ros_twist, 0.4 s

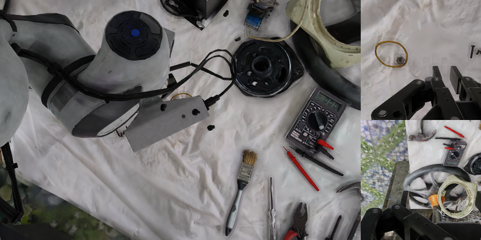R 345 -333 386, 44 0 -90, -1 100 0, 88. L 397 108 38, -4 2 -100, -80 59 4, 20. Camera 250 -46 886, 18 9 -98, 46 -89 0

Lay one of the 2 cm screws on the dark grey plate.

right_twist: {linear: {x: 0.000, y: 0.000, z: 0.000}, angular: {x: 0.00, y: 0.00, z: 0.00}}
right_gripper: {position: 0.088}
left_twist: {linear: {x: -0.054, y: 0.041, z: -0.001}, angular: {x: 0.01, y: 0.01, z: 0.36}}
left_gripper: {position: 0.020}
